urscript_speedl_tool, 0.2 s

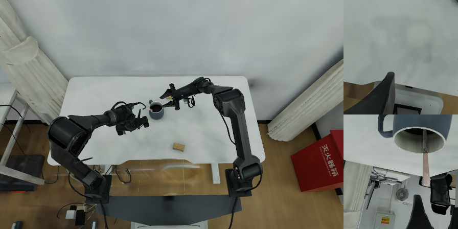R -36 925 574, -84 54 -10, 22 18 -96, 45. L -173 910 413, 3 98 19, 95 -8 29, 99. Camera 1101, 1 88 47, 100 -1 0

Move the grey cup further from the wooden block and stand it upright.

speedl(in_tool([0.001, 0.001, 0.006, 0.00, 0.00, 0.00]), a=5) # right
rq_move(139) # right
speedl(in_tool([0.000, 0.000, 0.000, 0.00, 0.00, 0.00]), a=5) # left
rq_move(0) # left
